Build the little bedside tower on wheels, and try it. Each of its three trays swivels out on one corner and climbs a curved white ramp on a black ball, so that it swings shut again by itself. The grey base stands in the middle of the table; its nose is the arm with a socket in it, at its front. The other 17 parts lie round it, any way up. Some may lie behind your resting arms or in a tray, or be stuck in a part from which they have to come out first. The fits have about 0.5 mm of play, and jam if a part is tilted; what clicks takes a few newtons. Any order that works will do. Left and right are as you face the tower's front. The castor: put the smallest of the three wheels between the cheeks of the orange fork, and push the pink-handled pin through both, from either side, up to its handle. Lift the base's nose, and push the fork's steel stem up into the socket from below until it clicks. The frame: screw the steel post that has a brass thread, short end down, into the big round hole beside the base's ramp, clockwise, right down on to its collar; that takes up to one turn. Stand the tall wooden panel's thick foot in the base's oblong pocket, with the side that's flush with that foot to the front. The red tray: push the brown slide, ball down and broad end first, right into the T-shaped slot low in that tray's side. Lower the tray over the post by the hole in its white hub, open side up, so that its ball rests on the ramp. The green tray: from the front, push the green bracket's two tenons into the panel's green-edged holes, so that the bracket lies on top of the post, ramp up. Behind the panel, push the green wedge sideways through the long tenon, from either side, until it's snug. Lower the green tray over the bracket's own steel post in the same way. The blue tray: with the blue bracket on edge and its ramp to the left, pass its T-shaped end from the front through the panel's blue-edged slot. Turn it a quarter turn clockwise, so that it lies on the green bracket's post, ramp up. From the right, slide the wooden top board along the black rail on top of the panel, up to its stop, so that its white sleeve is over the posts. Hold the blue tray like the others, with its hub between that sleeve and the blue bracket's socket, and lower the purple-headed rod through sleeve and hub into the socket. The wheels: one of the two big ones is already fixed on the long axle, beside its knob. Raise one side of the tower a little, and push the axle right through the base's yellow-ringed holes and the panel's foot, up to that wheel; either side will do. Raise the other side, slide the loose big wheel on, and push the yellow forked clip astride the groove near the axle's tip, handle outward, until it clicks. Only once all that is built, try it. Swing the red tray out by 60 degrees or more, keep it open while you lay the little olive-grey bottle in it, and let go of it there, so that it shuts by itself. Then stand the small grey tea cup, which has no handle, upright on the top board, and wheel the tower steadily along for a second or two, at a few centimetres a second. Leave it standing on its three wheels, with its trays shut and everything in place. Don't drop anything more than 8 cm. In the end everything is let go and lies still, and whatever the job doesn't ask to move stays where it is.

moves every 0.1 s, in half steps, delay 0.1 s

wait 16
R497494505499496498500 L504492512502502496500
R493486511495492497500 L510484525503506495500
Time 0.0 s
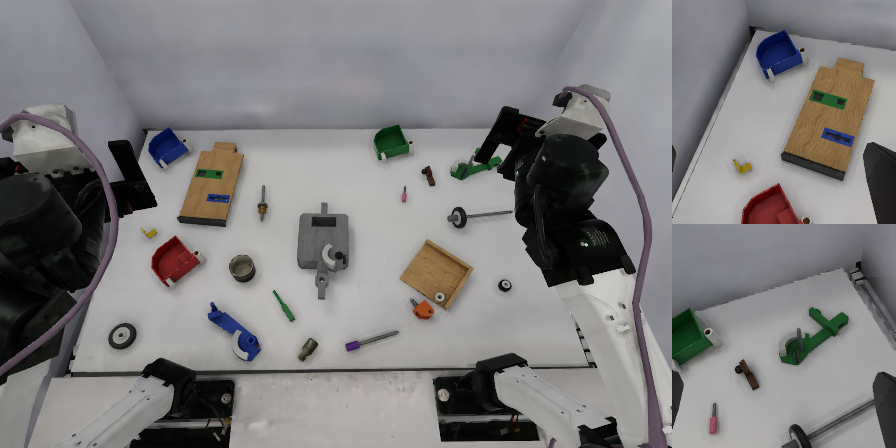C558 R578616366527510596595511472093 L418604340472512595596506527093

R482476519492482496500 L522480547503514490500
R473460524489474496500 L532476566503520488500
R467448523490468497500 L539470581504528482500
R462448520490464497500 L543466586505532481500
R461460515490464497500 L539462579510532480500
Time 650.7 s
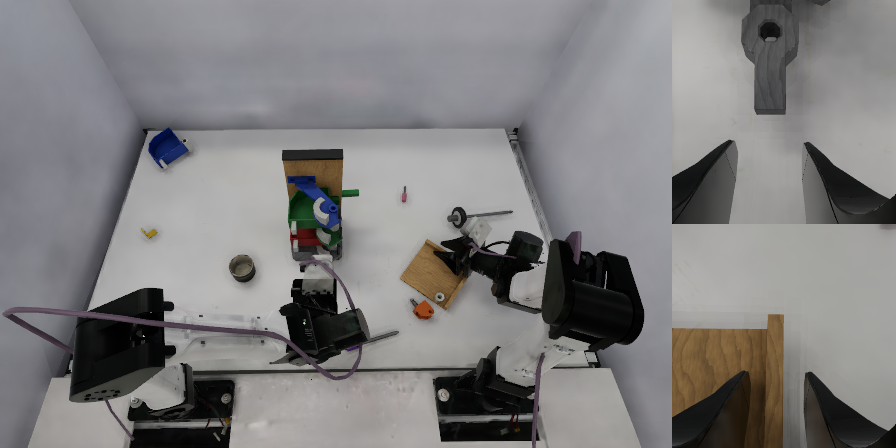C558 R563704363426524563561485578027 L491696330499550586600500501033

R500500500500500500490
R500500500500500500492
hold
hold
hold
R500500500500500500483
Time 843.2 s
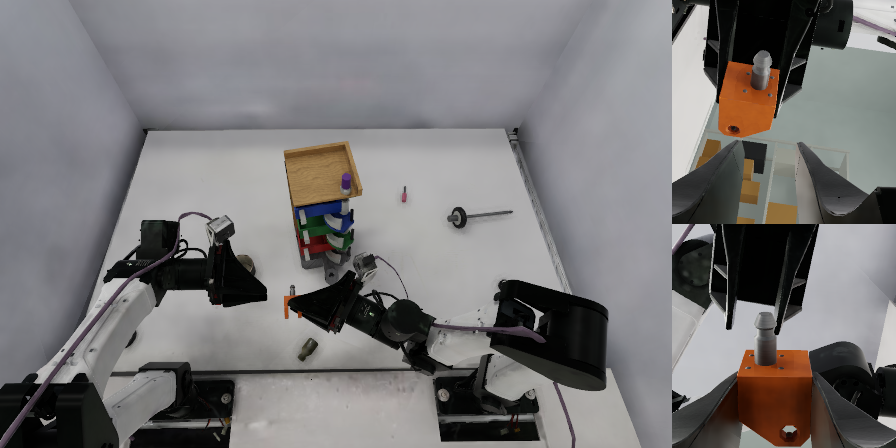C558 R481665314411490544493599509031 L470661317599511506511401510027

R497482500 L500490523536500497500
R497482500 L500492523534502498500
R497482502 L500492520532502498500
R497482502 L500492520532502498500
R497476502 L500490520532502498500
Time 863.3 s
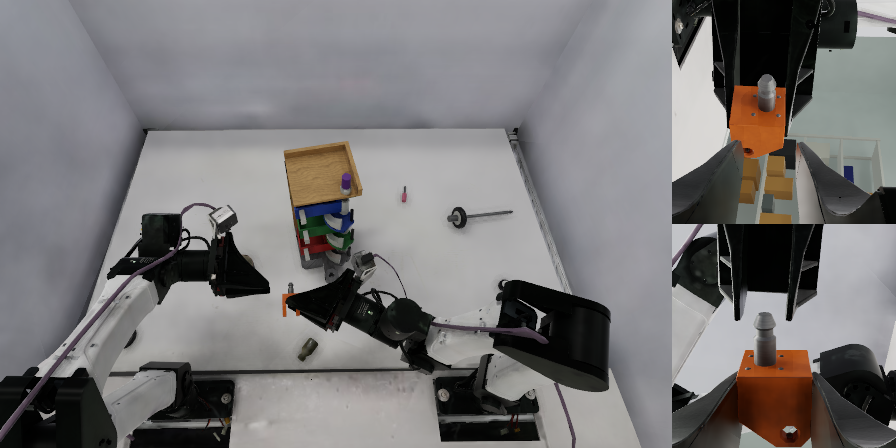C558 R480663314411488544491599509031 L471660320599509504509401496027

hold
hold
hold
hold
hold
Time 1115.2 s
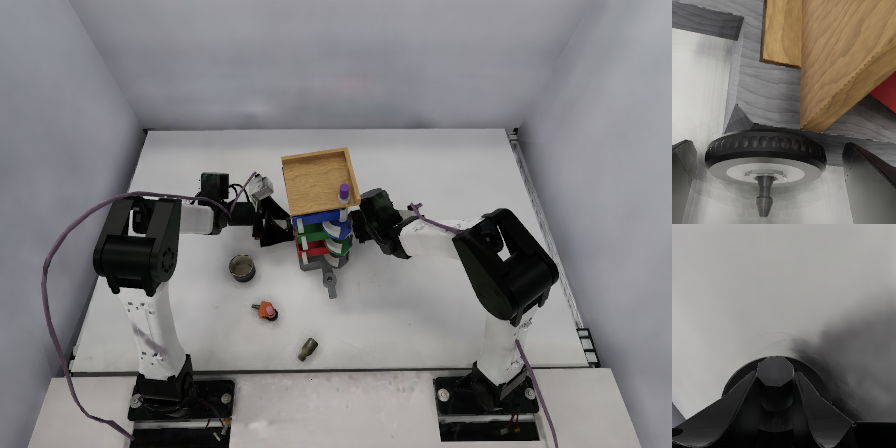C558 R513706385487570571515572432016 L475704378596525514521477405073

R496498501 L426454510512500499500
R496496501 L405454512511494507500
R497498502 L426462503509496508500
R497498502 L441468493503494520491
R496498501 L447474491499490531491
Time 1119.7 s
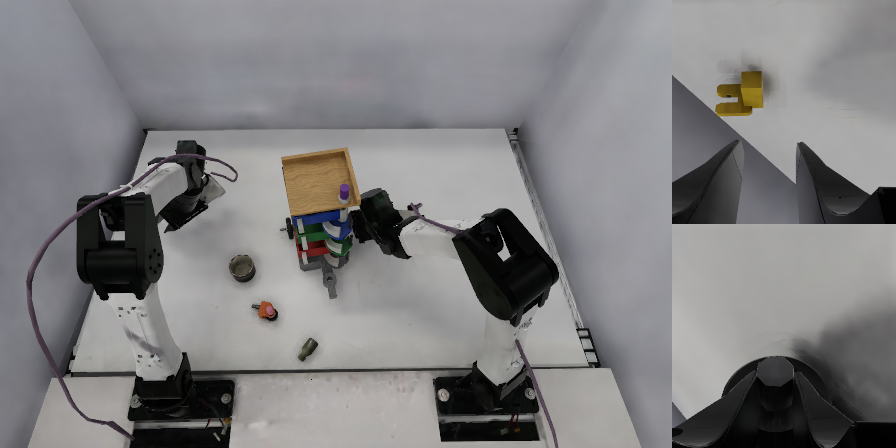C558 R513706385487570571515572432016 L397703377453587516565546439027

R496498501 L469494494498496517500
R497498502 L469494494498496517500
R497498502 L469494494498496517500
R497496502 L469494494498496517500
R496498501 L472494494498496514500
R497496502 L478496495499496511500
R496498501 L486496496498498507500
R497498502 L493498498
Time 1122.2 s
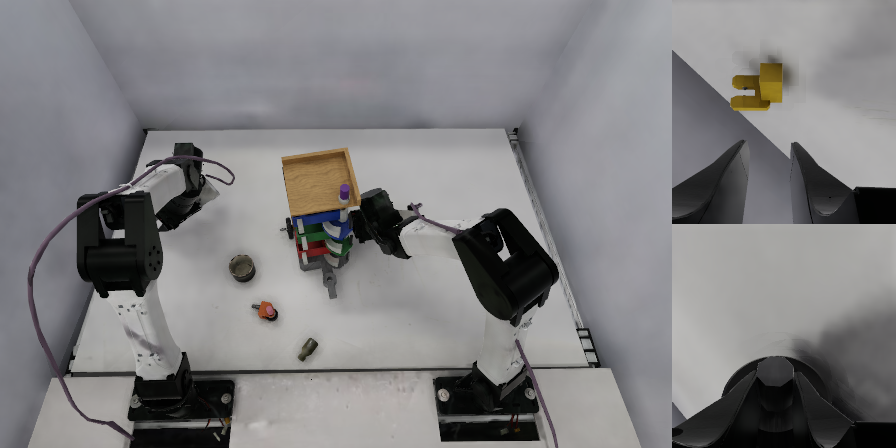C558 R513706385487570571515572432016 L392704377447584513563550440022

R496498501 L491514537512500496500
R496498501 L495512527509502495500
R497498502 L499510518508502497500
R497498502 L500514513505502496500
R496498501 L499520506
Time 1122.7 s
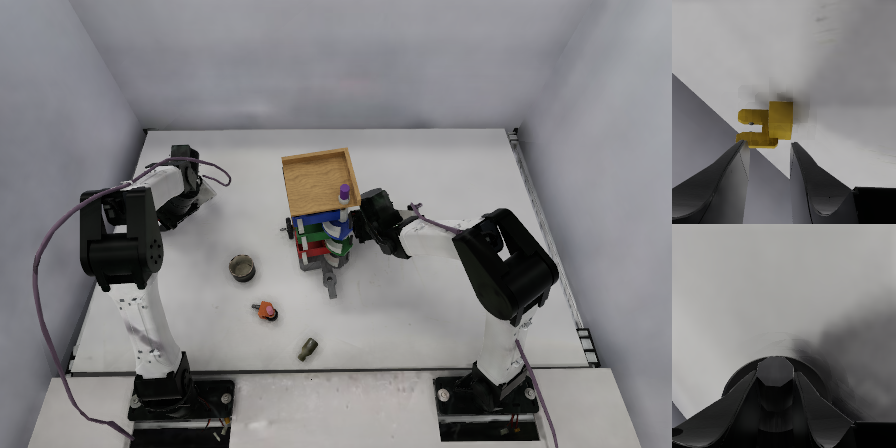C558 R513706385487570571515572432016 L389708380446583514564551442022

R496498501 L500522500499502496500
R497498502 L502520499
R496498501 L501518502
R497496502 L501520504
R497498502 L501516504
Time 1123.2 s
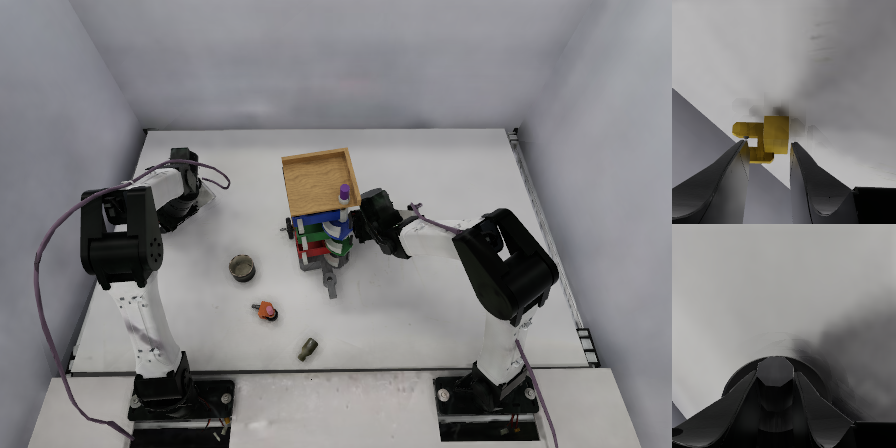C558 R513706385487570571515572432016 L388710379446583513564550441022

R496498501 L504514505
R497498502 L504508505
R496498501 L502504503502502499500
R497498502 L502504503
R497498502 L502506503
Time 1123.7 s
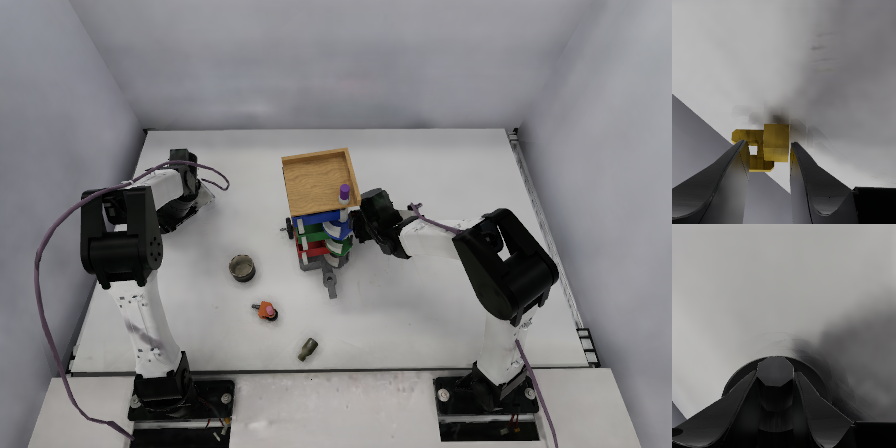C558 R513706385487570571515572432016 L387711379446583513563550441022

R497496502 L502504503
R497498502 L502504503
R496498501 L504504502
R496498501 L504504502
R497498502 L504504502
R497498502 L504504502
R497498502 L504504502
R496498501 L504504502
R496498501 L503504500
R497498502 L502502503
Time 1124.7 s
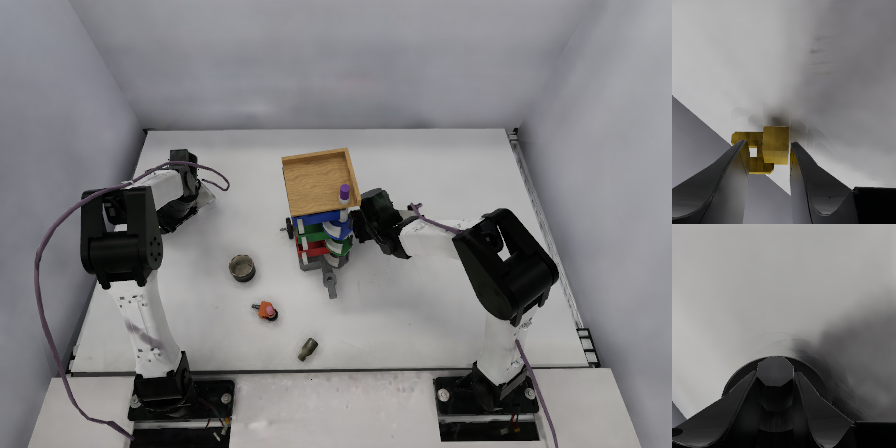C558 R513706385487570571515572432016 L387711379446583514563551441022

R497496502 L504502502
R497498502 L502502503
R496498501
R497498502 L502502503
R497498502
R496498501
R497498502
R497498502
R497498502
R497498502
R497498502
R497498502
R497498502
R497498502
R497498502
R497498502 L501498502500500500479
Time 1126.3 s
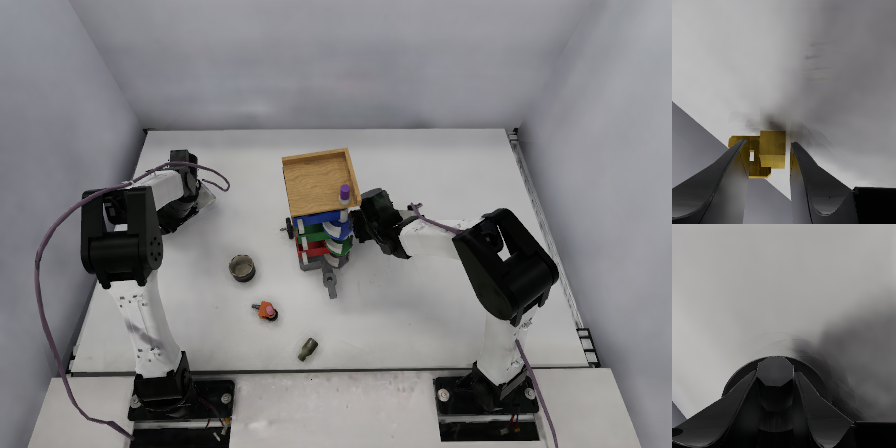C558 R513706385487570571515572432016 L387712380447583514563550441022

R497498502 L500498500500500500479
R497498502 L500498500500500500488
R497498502 L500498500500500500490
R497496502 L500498500500500500490
R497498502 L500498500500500500490
R497496502 L505464509506498498490
R498498501 L506430518511498494490
R498498501 L507414515509498495490
R498498501 L504402512510498497490
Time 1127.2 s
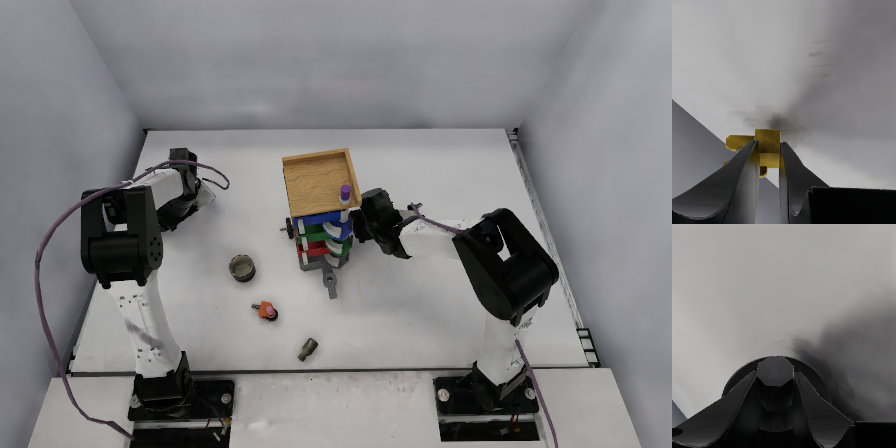C558 R513706386487570571515572432016 L388710381448584514564550441011

R498498501 L503418500507498499490
L502438493504496499490
L501462492
L500476490501498502490
L500482490
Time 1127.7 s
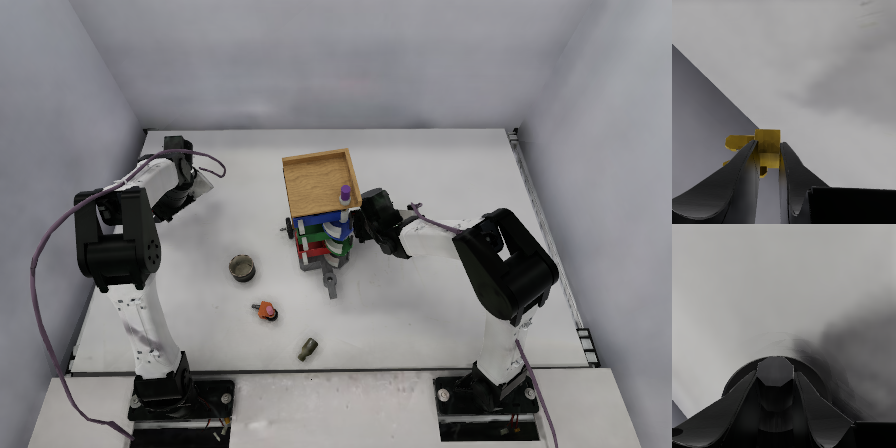C558 R513706386487570571515572432016 L388703382449584515564550441011

L499488488500498503490
L497492487498498504490
L496496485
L496496485
L496494485
L495490491
L495488494
L495488494
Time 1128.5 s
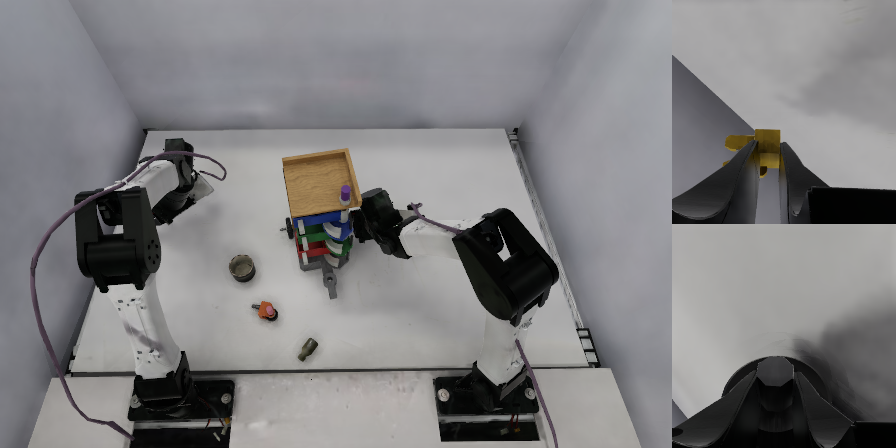C558 R513706386487570571515572432016 L388705380449585514564548440011

L495486494
L495488494
L495488494
L495486494
L496486495
L496486495
L496486495
L493486495
L499486498515496496490
L504484502527496486490
L509482505541494478490
L512470519552492472490
L514464530559490469490
L519470536561490467490
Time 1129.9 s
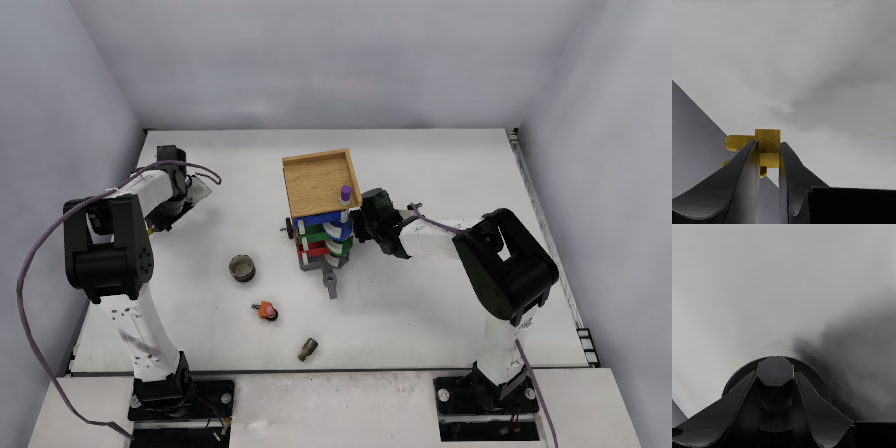C558 R513706386487570571515572432016 L389706378456587522570549447011

L522476534560490466490
L522478534558492464490
L523474538560492463490
L521468539563492463490
L522466541564492465490
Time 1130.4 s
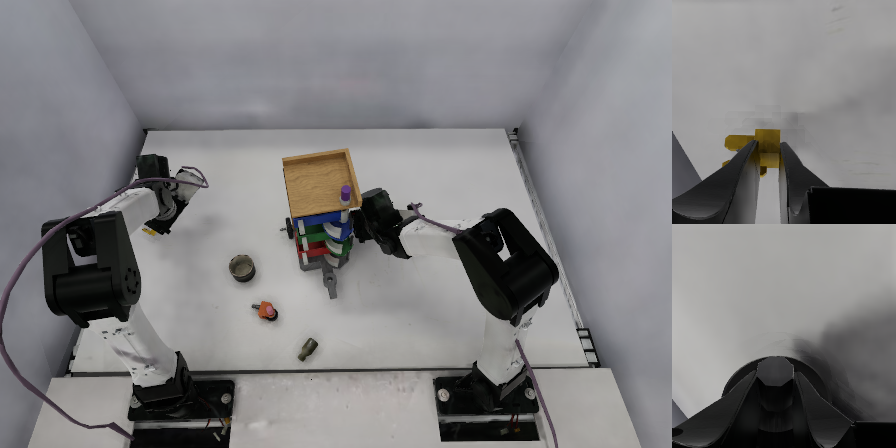C558 R513706386487570571515572432016 L391706379470585543581547465011

L523462543564492465490
L523460545564494465490
L523456548566494464490
L522454547566494464490
L522450547568494464490
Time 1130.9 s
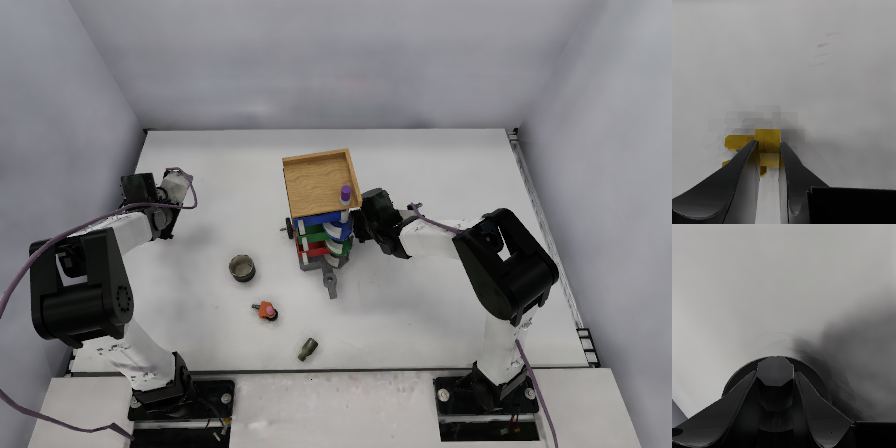C558 R513706386487570571515572432016 L394707380482575564591537482011

L522446547568494464490
L522442547570496465490
L523440548570496465490
L523438545570496465490
L522438544568496467490
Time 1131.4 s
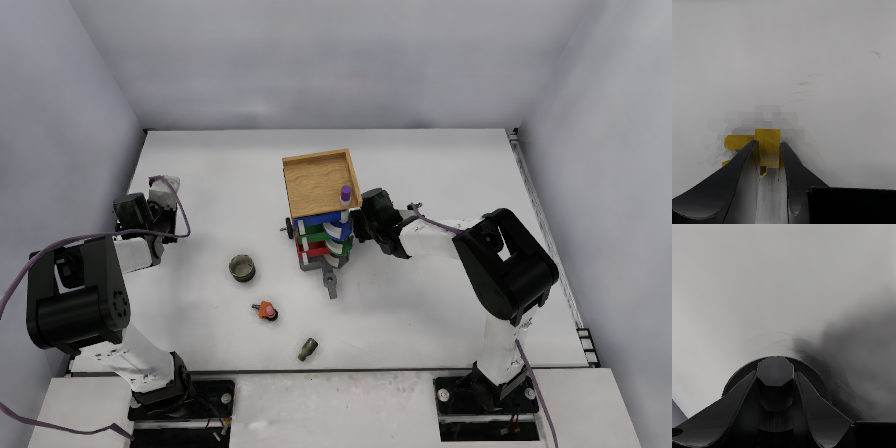C558 R513706386487570571515572432016 L397707382490557582597522497011

L518442542568498467490
L516466536557498473490
L512478531548500477490
L509472528539502485490
L506470523531502491490
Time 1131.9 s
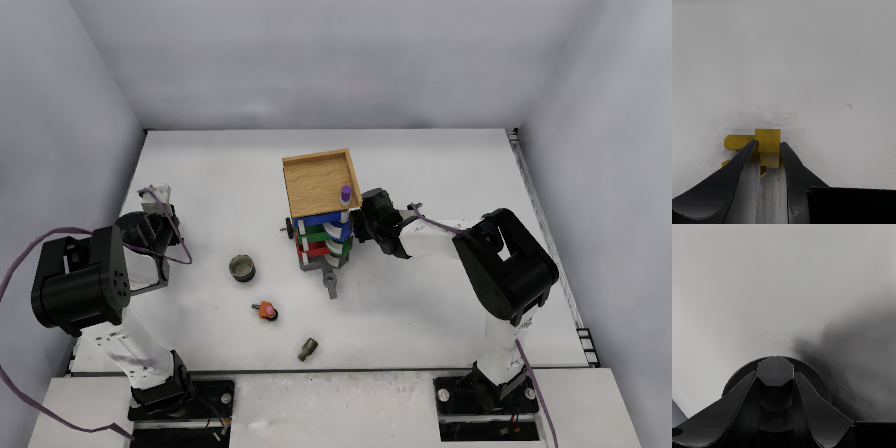C558 R513706386487570571515572432016 L400707386493536593600506505011

L505478516523502494490
L504486512519504498490
L505494509516504498490
L505494506513504497490
L505498506510504497490
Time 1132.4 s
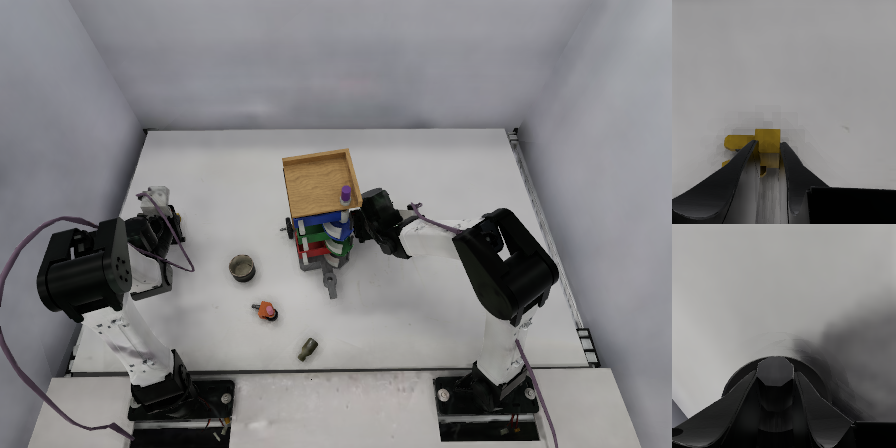C558 R513706386487570571515572432016 L400707388494528596600504505011

L505502503508504497490
L506502501506502498490
L504502499505502496490
L506502498
L506502498
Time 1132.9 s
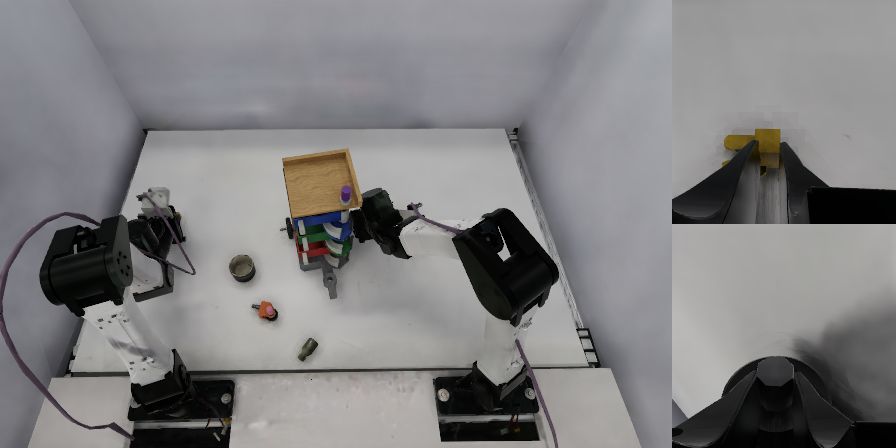C558 R513706386487570571515572432016 L400707389494525597600504505011

L505502496
L505502496
L505502496
L506502498
L505502496
L506502498
L506502498
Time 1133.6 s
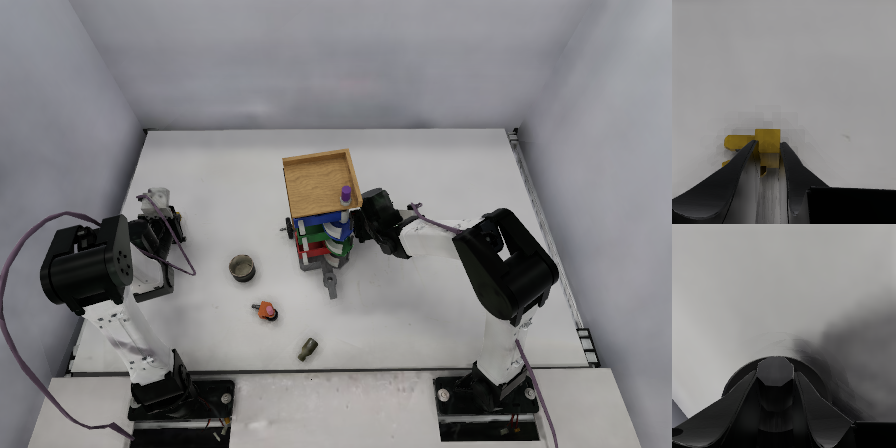C558 R513706386487570571515572432016 L400707389494525597600504505011

L506502498
L506502498
L502500499502502499490
L498500501500500500490
L498500501498500501514
L498500501498500501511
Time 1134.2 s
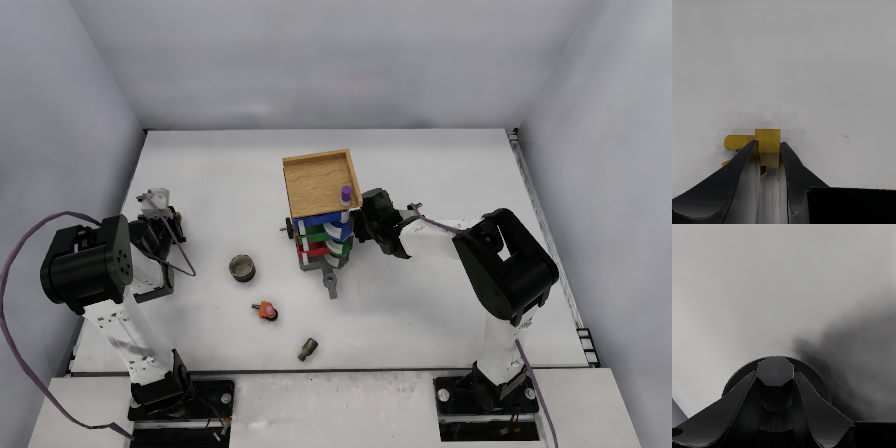C558 R513706386487570571515572432016 L400707389494524597600503505011

L498500501498500501509
hold
hold
hold
hold
L497496502
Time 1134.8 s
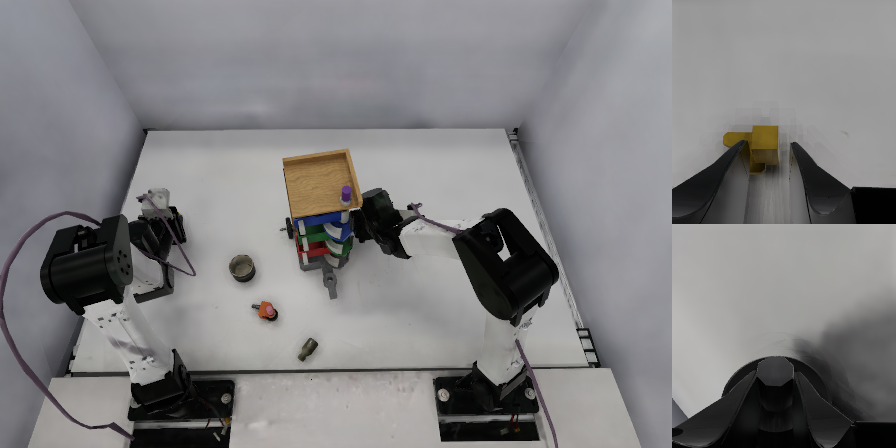C558 R513706386487570571515572432016 L400708388494525597600503505021

L498494504
L498492504
L498492504
L498490504
L498490504
L498490504
L498490504
L498490504
L498490504
L498490504
L498490504
L497472490507500505500
L496454475512500509500
L495454461500494513500
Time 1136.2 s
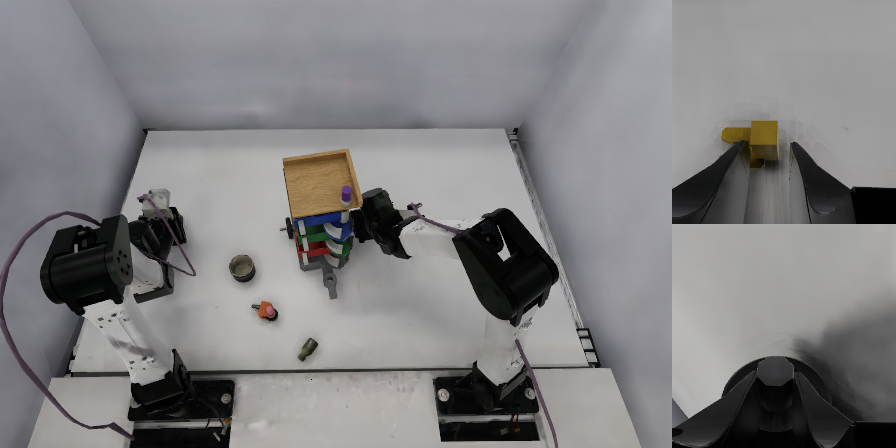C558 R513706386487569571515572432016 L400708388494526596600503505021

L494462457488490517500
L485456471479484525509
L480460478470480529509
L483478472459482532507
L482486468452484536500
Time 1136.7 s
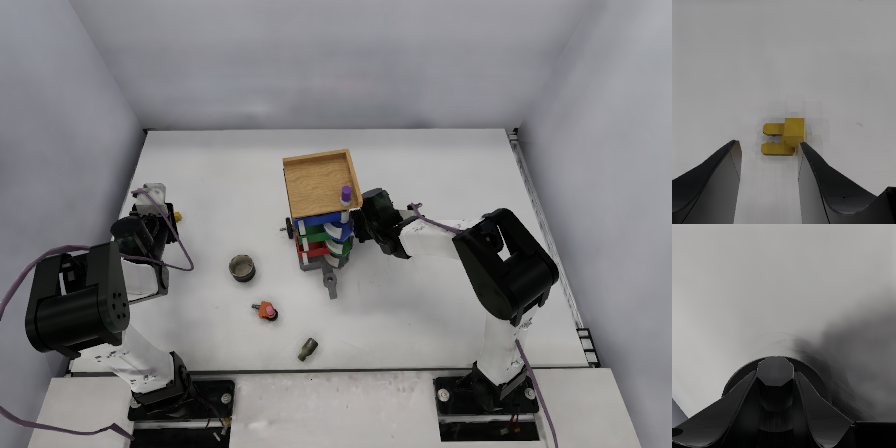C558 R513706386487569571515572432016 L398696383485528595598516511029

L483508465446490535500
L486528466441494531500
L489546473438500528500
L493552478439506526500
L497548490443512525500
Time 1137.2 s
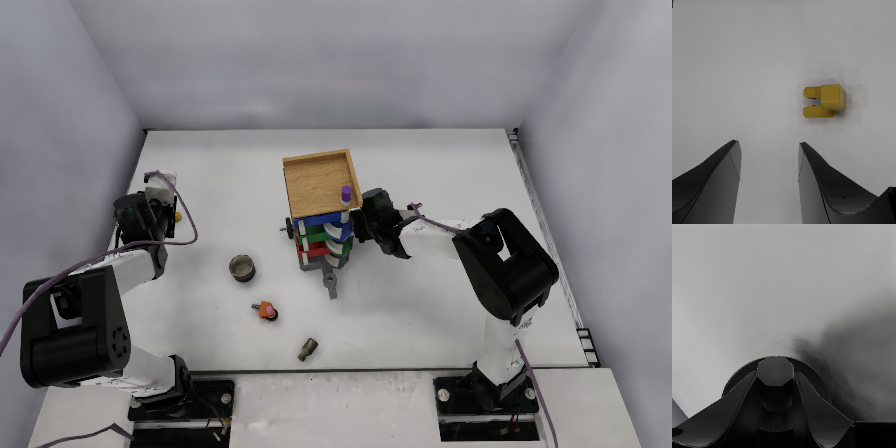C558 R513706386487569571515572432016 L396694380475547584593537507030

L498550497443514525500
L502544506444520526500
L506532511446524525500
L507522512449526525500
L507518509449528525500
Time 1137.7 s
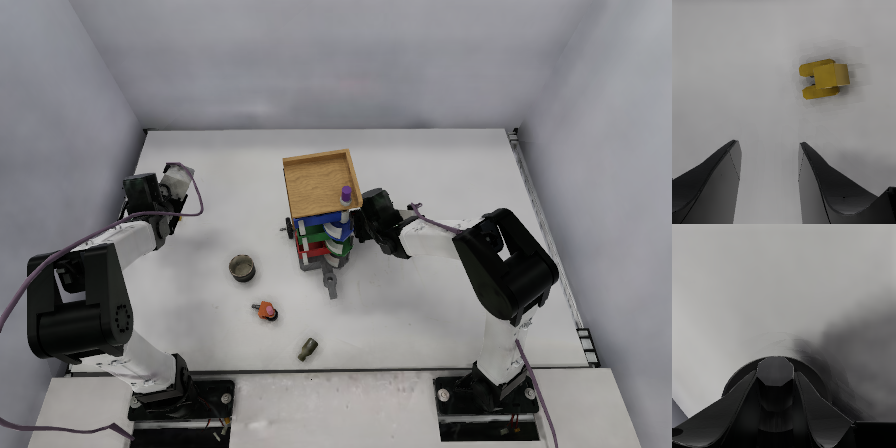C558 R513706386487569571515572432016 L396698383476566571586548484030

L509520505449530525500
L511522501446532525500
L512520499447532524500
L513518497447532524500
L513514494447534524500
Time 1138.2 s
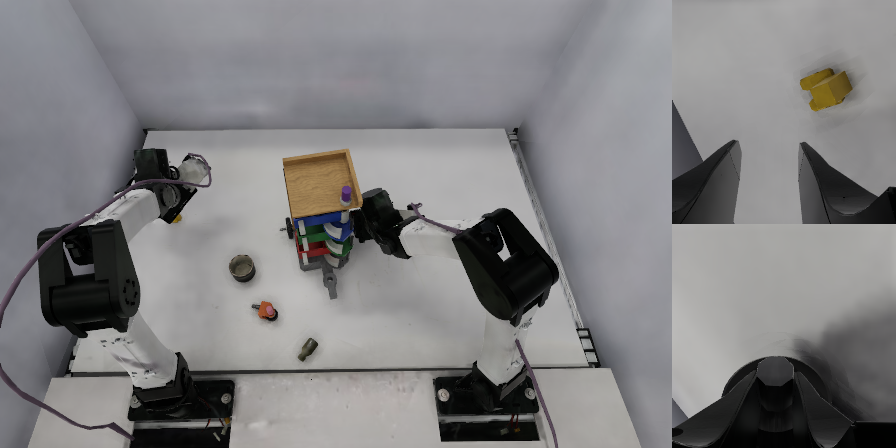C558 R513706386487569571515572432016 L397698388478579557574552457030

L514514492446536522500
L514512489448536521500
L515512483446536519500
L516510482446538519500
L518508481446538519500
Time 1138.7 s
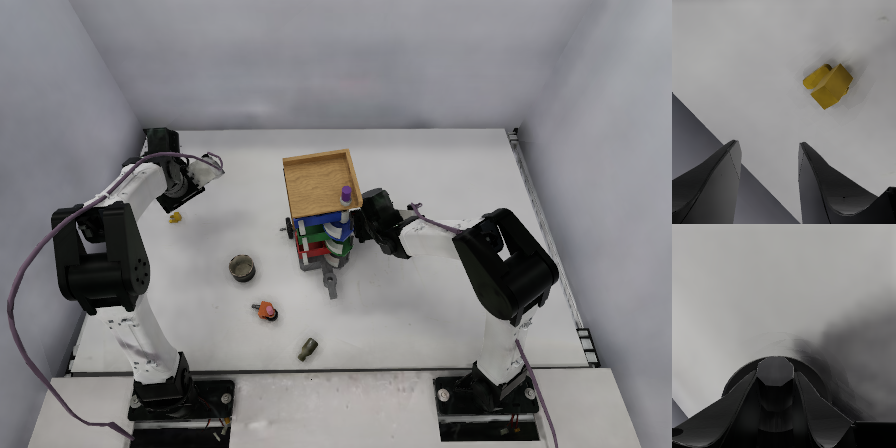C558 R513706386487569571515572432016 L399697391478588542556546432030

L518508478445540518500
L517506474445540518500
L518506471444540516500
L518504468444542516500
L518502465444542516500
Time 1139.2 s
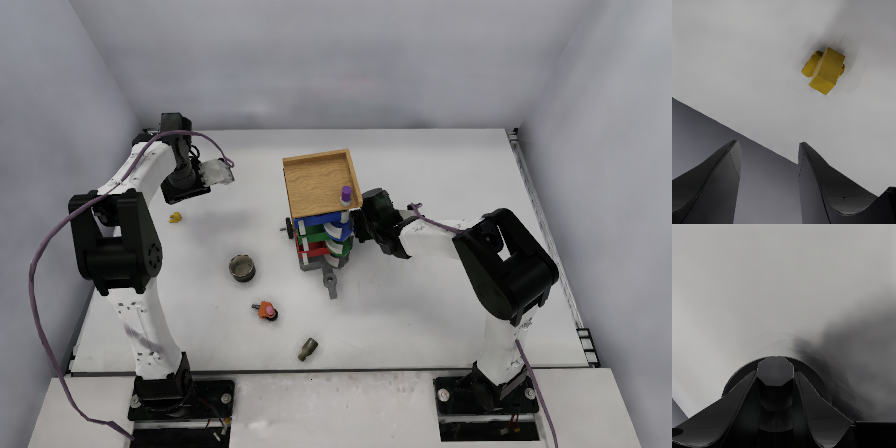C558 R513706386487569571515572432016 L402695393478594526535532412030

L519502462443542515500
L515508460444540513500
L512514460447538514500
L505526458457528511500
L500532462466518509500
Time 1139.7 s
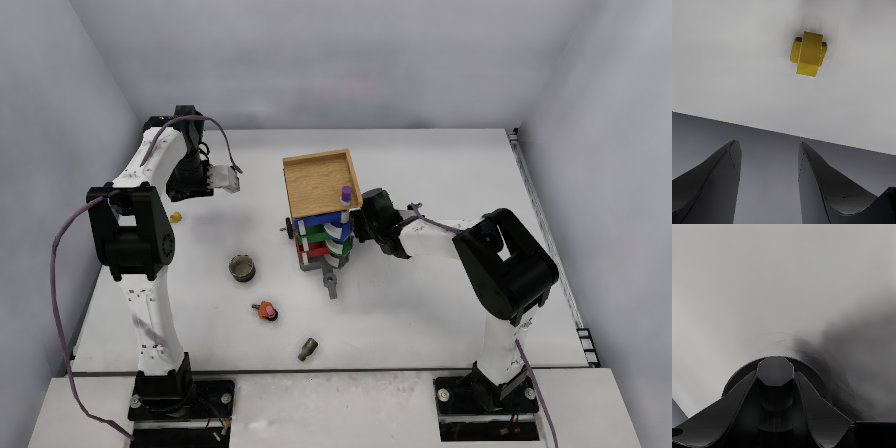C558 R513706386487569571515572432016 L405694392476597510512513402030

L496530470475510507500
L496534472479508506500
L496538472479506506500
L496540472481506505500
L497540477484504505500
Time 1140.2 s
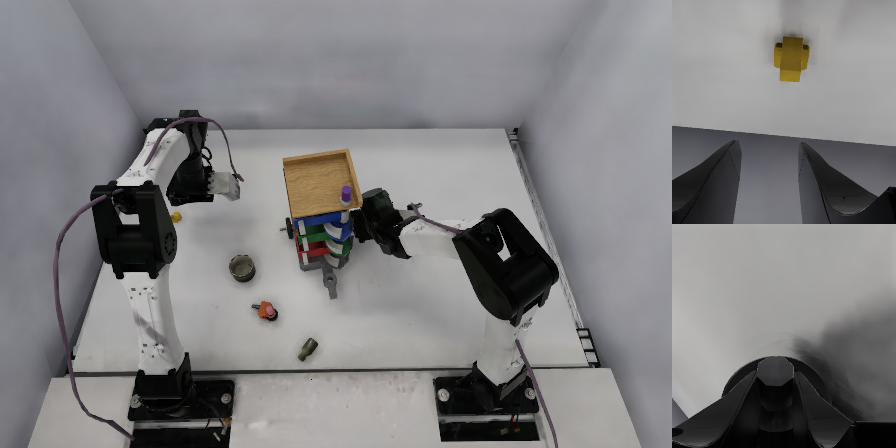C558 R513706386487569571515572432016 L405696391475597505506507400030

L498536478485504504500
L498532481485502504500
L498526481485502504500
L498526481485502504500
L498522481487502506500
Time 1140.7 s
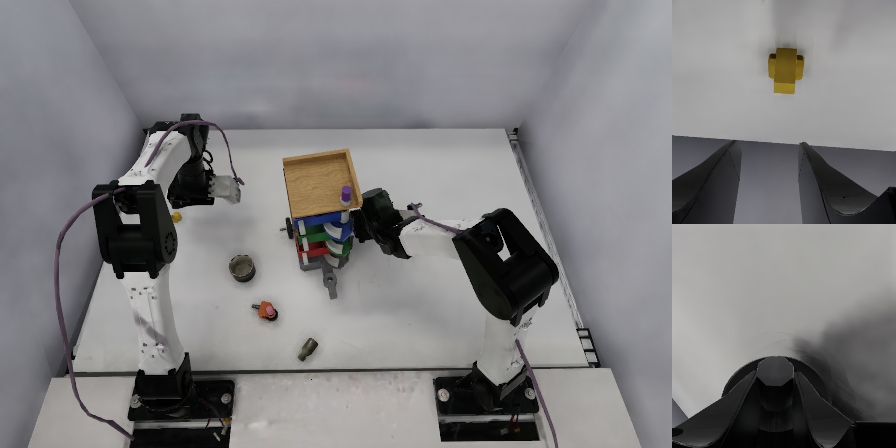C558 R513706386487569571515572432016 L405698390475597504505505400030

L498520481488502504500
L498520481488502504500
L498520481488502504500
L500520480487502503500
L498520478485500504500
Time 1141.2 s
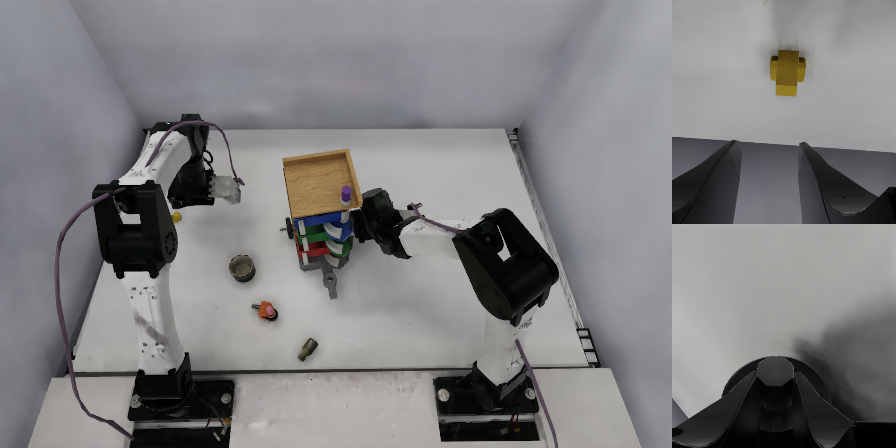C558 R513706386487569571515572432016 L405699391475597504505506400030

L498518481487500503500
L498518481488500504500
L498514481488500504500
L498512481490500503500
L501512482490500503500
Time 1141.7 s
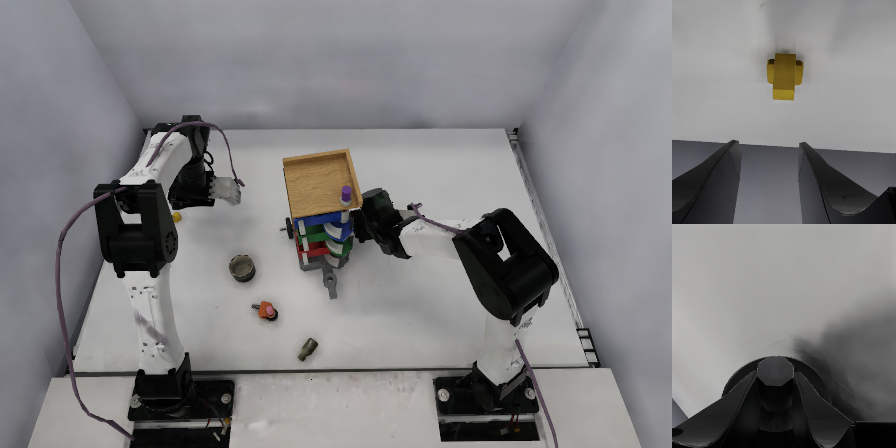C558 R513706386487569571515572432016 L404699390475597503505505400030

L501512482490500503500
L501512482490500503500
L501512482490500503500
L501512482490500503500
L499512483490500503500
L499512486491500502500
L499510488493500501500
L500506490494500499500
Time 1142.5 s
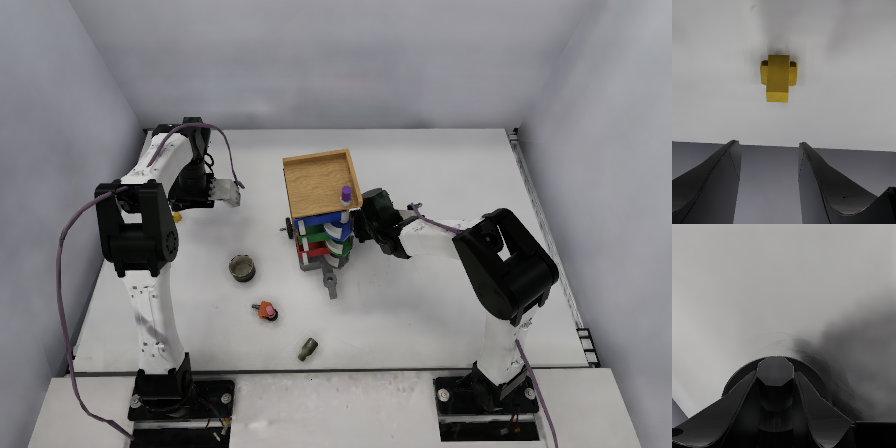C558 R513706386487569571515572432016 L404700390473596502505503400030

L501504492
L503504490
L503504490
L503504490
L501502492
L502502493
L502502493
L502502493
L502502493
L502502493
L502502493
L502502493
L501502494
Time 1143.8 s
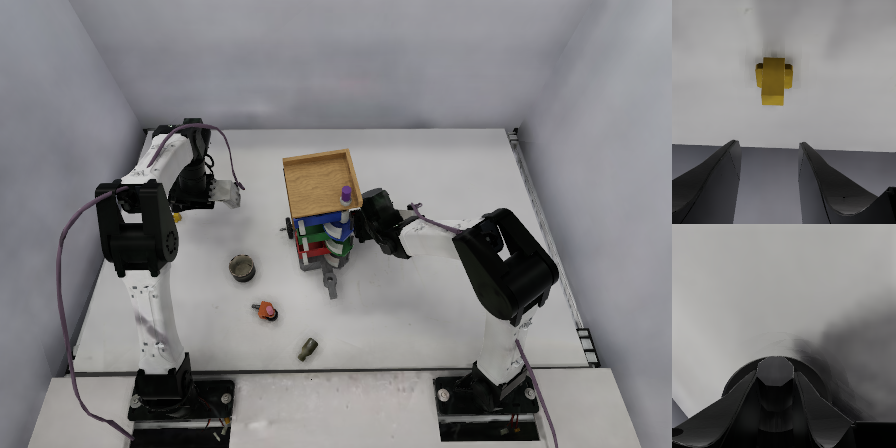C558 R513706386487569571515572432016 L404701389473596501505502400030

L501502494
hold
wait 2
L504520499498498497500
L508536501498496494500
L508536501498496494500
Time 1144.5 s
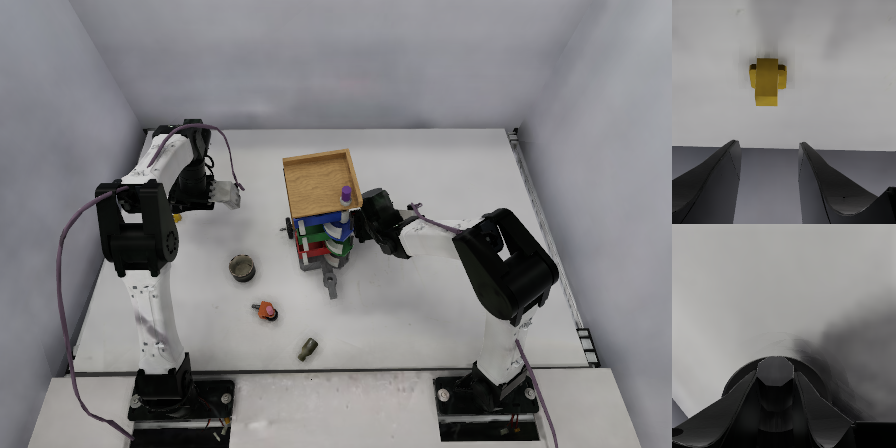C558 R513706386487569571515572432016 L404701389473596500505501400030

L507540505501498494500
L504536512505500496500
L502528516506500495500
L502526519509500495500
L502524519509500495500
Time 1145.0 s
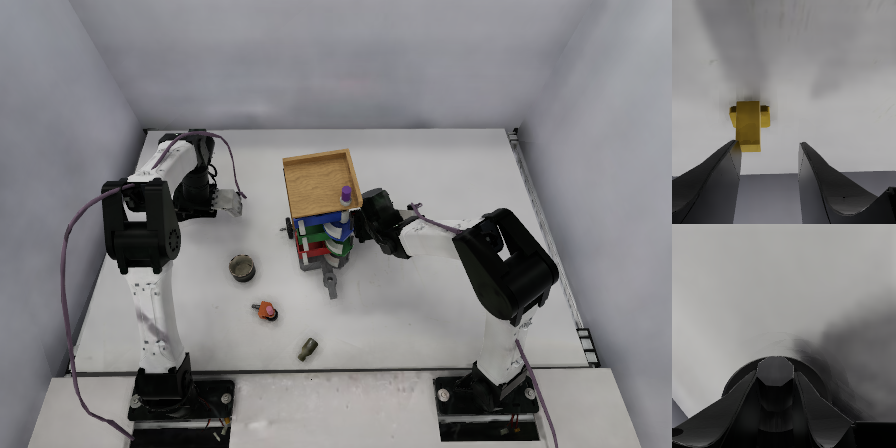C558 R513706386487569571515572432016 L404708387473596495505496400030

L500524516509500495500
L498516517506500495500
L498516517506500495500
L498516517506500495500
L498510517509500495500
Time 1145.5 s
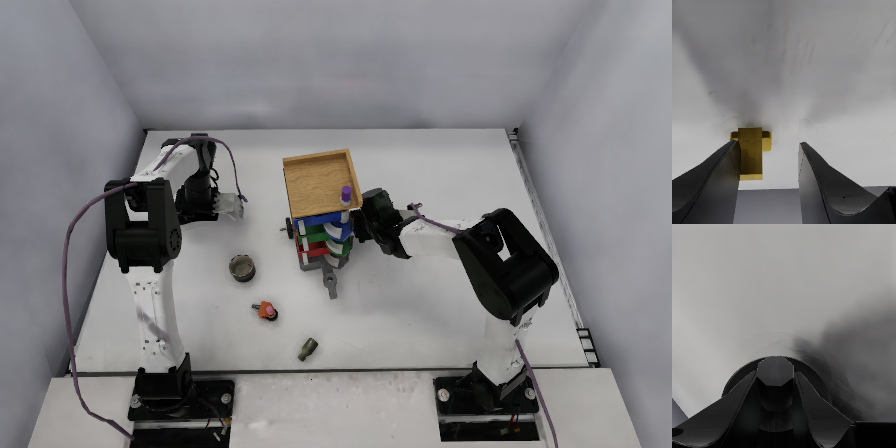C558 R513706386487569571515572432016 L404711387473596495505496400030

L498506517509500495500
L493502513508500497500
L488494517508500501500
L490494516507500499500
L490494516507500499500
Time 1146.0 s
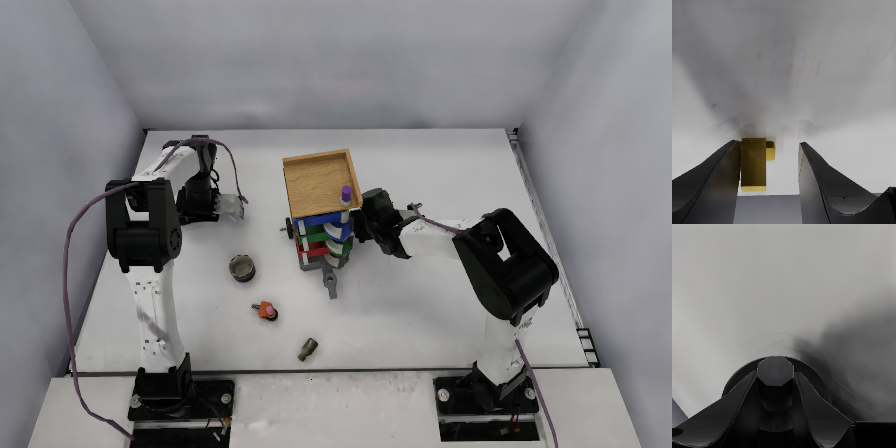C558 R513706386487569571515572432016 L404713387474596496504497400030

L491496515507500499500
L491496515507500499500
L491496515507498499500
L491496515507500499500
L491496515507500499500
L491496515507498499500
L490496513507498499500
L490496513507498499500
L490496513507498499500
L490496513507498499500
L490496513507498499500
L491496512506500498500
L495494509
L499496508
L502496506
L505494506
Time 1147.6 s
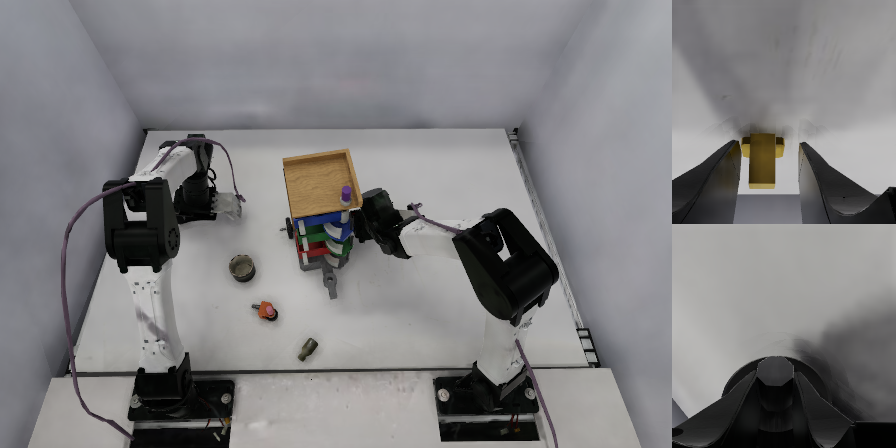C558 R513706386487569571515572432016 L402713388474596498505499400030

L504496505
L504494505
L504496505
L504496505
L504496505
L504494505
L504494505
L517484515505500496494
L530472525508502494494
L529472523509502495491
L526478520506502495495
L522488505
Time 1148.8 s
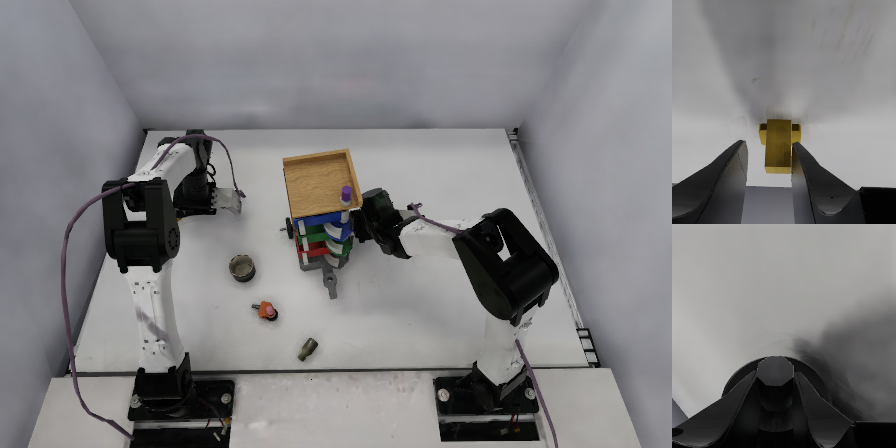C558 R513706386487569571515572432016 L403711391474597501505502400022

L519488505
L519488505
L519488505
L506498498499500498480
L494508489496498501480
L506468498502500499489
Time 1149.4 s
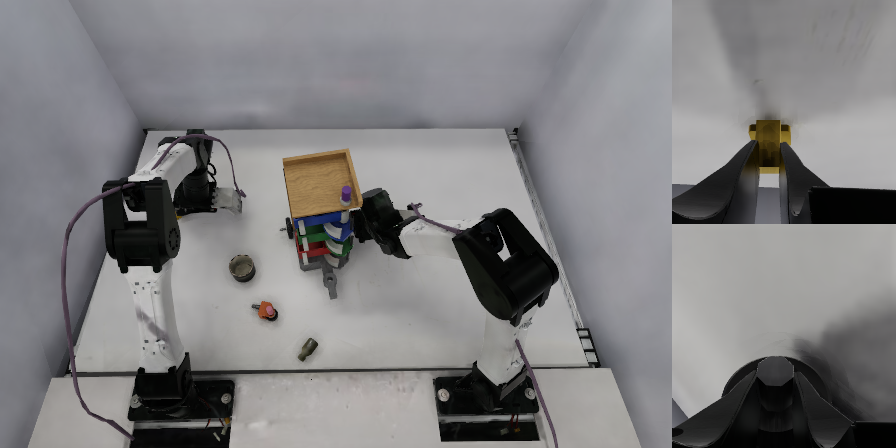C558 R513706386487569571515572432016 L403711391474597501505502400011

L523428507508500497490
L525408506508500497490
L522392505508500497490
L518410501508500497490
L518432494505500496490
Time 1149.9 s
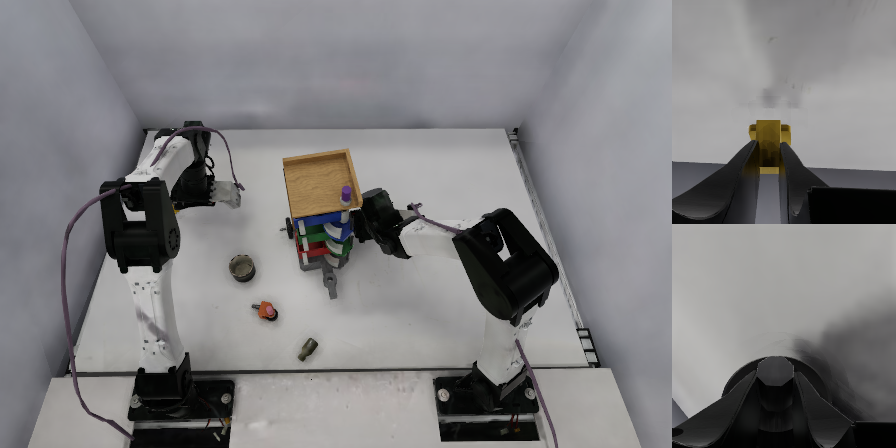C558 R513706386487569571515572432016 L403704392474597502505503400011

L514460489502500499490
L508474491
L507480492502500499490
L504484492500500500490
L505490491
L503494490497500500490
L501498489
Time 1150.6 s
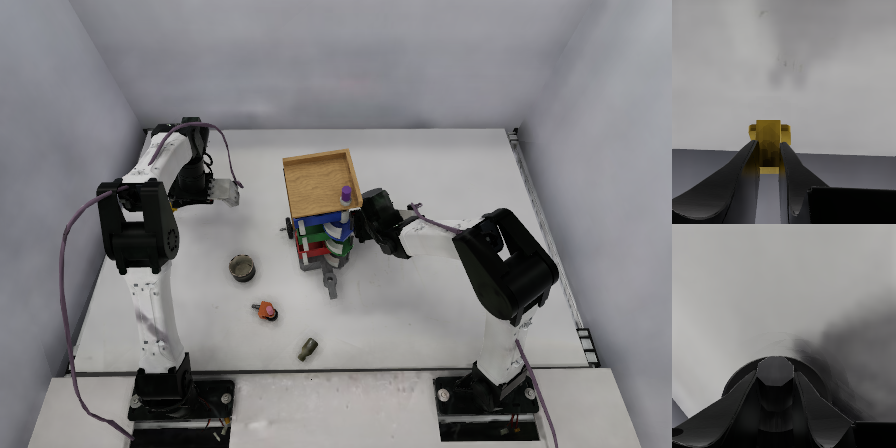C558 R513706386487569571515572432016 L403702391474597500505502400011

L501494492
L501494494
L501492494
L501492494
L501490494
